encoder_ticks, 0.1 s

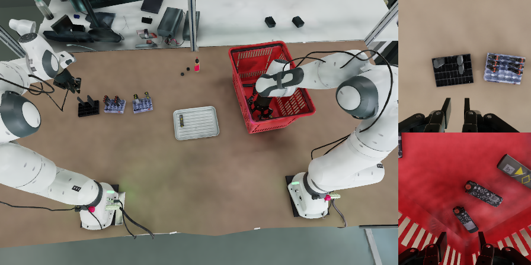R joints -2 18 21 -135 15 135 38, 388 -320 61, -35 18 -92, -50 -87 2, 49. L joints -19 3 31 -127 -1 130 12, 522 644 213, 0 0 -100, 2 -100 0, 22. Camera -175 15 1166, 41 -1 -91, -5 -100 -1
2027,2250,2291,514,2224,3579,2483,49,1826,2083,2397,604,2034,3522,2182,22

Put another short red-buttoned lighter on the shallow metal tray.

2032,2289,2282,515,2221,3629,2465,50,1826,2083,2397,604,2034,3522,2182,22
